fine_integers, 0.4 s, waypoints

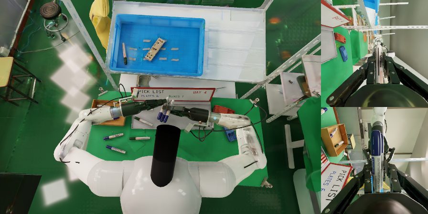R 347 -19 325, 18 98 0, 0 0 100, 29. L 386 -19 328, 24 -97 0, -1 -1 100, 16. Camera 32 10 1247, 33 -1 -94, 1 -100 1
34659,-1869,32473,1827,21306,21238,2904,38648,-1869,32827,15667,1783,1956,1641

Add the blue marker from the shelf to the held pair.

34604,-1845,32446,1828,21302,21241,2163,38454,-1995,32544,15711,1840,1888,0
